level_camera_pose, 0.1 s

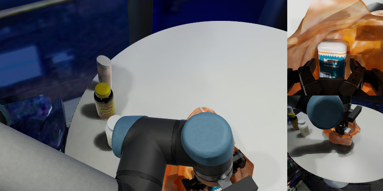R 163 692 239, 24 97 10, -88 26 -40, 71. Camera 730, 0 83 56, 100 0 0
R541673310524597510412526460071

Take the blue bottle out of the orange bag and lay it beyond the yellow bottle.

R541674310524597510412526460071
